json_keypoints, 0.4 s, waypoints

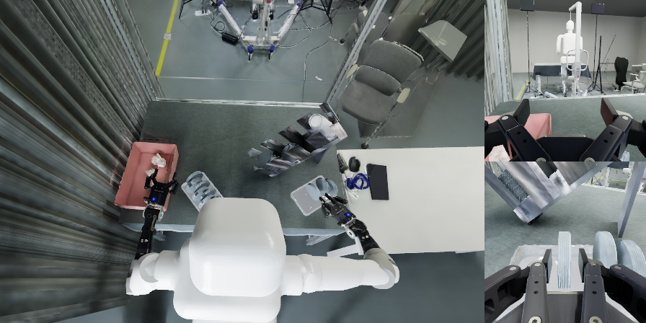R 347 -446 107, 80 49 -34, 52 -85 0, 34. L 436 319 210, 97 -19 13, -19 -98 1, 89. Camera -15 -25 1223, 44 -1 -90, 1 -100 2
{"right": {"points": [250.4, -505.1, 147.0, 332.9, -423.1, 106.9, 360.9, -469.4, 106.7]}, "left": {"points": [318.7, 341.1, 194.2, 425.2, 265.1, 210.1, 445.9, 372.2, 209.4]}}

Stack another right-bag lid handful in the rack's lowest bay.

{"right": {"points": [266.0, -494.7, 104.0, 348.2, -412.0, 64.4, 377.0, -459.5, 64.0]}, "left": {"points": [318.7, 341.1, 194.2, 425.2, 265.5, 210.1, 445.8, 371.8, 209.4]}}
